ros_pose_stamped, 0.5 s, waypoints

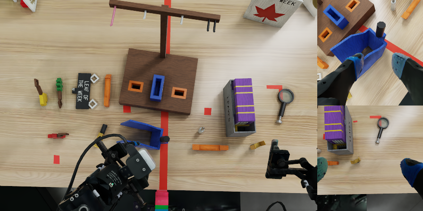R 193 -274 204, 64 -2 -77, -3 -100 0, 95. L 177 43 124, 53 -49 -69, -79 -58 -20, 39. Camera 132 7 822, 22 0 -98, 1 -100 0
right_pose: {position: {x: 0.1927, y: -0.2736, z: 0.2042}, orientation: {x: 0.940, y: -0.013, z: 0.341, w: 0.006}}
right_gripper: {position: 0.0948}
left_pose: {position: {x: 0.1773, y: 0.0433, z: 0.1242}, orientation: {x: 0.802, y: -0.450, z: 0.383, w: 0.090}}
left_gripper: {position: 0.0385}

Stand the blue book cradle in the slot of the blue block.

right_pose: {position: {x: 0.1926, y: -0.2736, z: 0.2042}, orientation: {x: 0.940, y: -0.013, z: 0.341, w: 0.006}}
left_pose: {position: {x: 0.2067, y: 0.0003, z: 0.0876}, orientation: {x: 0.782, y: -0.479, z: 0.388, w: 0.086}}
left_gripper: {position: 0.0381}
